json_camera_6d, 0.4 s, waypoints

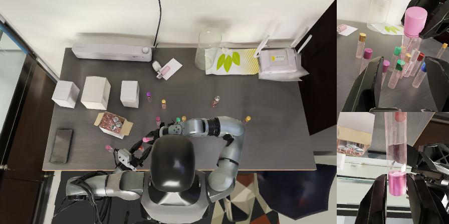R -79 107 887, -72 26 65, 7 95 -30, 18. L -90 132 919, 63 -74 22, 73 47 -49, 41. Camera 1053, -1 -35 -94
{"right": {"position": [-0.079, 0.107, 0.887], "rotation": [0.693, 0.164, 0.702, 0.075, 0.952, -0.296], "gripper": 0.018}, "left": {"position": [-0.090, 0.132, 0.919], "rotation": [-0.260, -0.474, -0.841, 0.729, 0.475, -0.493], "gripper": 0.041}}

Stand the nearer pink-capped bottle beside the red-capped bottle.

{"right": {"position": [-0.084, 0.101, 0.888], "rotation": [0.685, 0.139, 0.715, 0.085, 0.960, -0.268], "gripper": 0.012}, "left": {"position": [-0.090, 0.132, 0.919], "rotation": [-0.262, -0.475, -0.840, 0.728, 0.474, -0.495], "gripper": 0.042}}
